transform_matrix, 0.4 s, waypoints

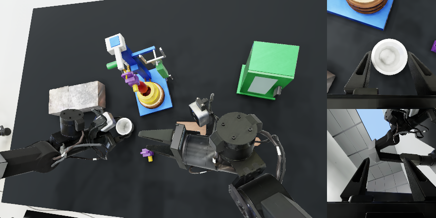R 310 -54 274, 13 99 -9, -38 -3 -92, 56. L 358 105 43, 37 -54 -76, -82 -57 0, 56. Camera 302 -190 703, 17 24 -96, 5 -97 -23
right matrix: 0.916 -0.380 0.129 0.310 -0.153 -0.033 0.988 -0.054 -0.371 -0.925 -0.089 0.274; gripper: 0.056
left matrix: 0.428 -0.824 0.372 0.358 -0.626 -0.566 -0.535 0.105 0.652 -0.004 -0.758 0.043; gripper: 0.056

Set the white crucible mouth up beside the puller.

right matrix: 0.917 -0.376 0.132 0.310 -0.158 -0.038 0.987 -0.055 -0.366 -0.926 -0.094 0.274; gripper: 0.057
left matrix: 0.425 -0.830 0.361 0.358 -0.635 -0.558 -0.535 0.105 0.645 -0.002 -0.764 0.039; gripper: 0.015
